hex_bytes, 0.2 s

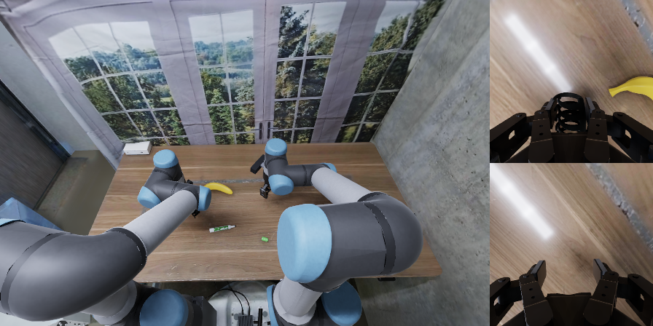R 105 860 538, 0 100 0, 60 1 80, 58. L -275 863 487, 0 100 -1, 58 1 82, 35. Camera 956, -1 78 63, 100 1 0

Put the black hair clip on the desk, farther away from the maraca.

A917298148007FE6485189BD5BD82E800800800FE9
